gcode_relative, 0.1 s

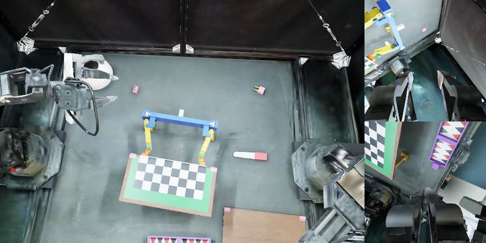R -266 -24 255, 23 43 -87, -90 -25 -36, 0. L 120 159 312, 30 -81 -51, 83 -5 56, 37. Camera -184 -12 924, 35 0 -94, 4 -100 1

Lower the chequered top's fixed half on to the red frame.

T1 G91 G1 X7.6 Y6.6 Z-10.4 A-2.3 B0.7 C-2.9 S0.0
T2 G91 G1 X0.0 Y0.0 Z0.0 A0.0 B0.0 C0.0 S38.2
